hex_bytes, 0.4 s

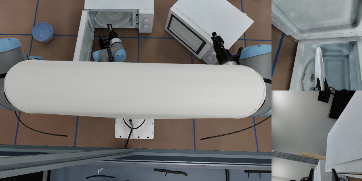R 434 1085 585, -27 13 95, 25 97 -6, 42. L -189 1300 778, -29 38 88, -9 -92 37, 10. Camera 1445, 0 97 24, 100 1 0

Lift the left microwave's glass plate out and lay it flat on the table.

7F88037FF80080080086581D8237EE8457AE7C7FFD
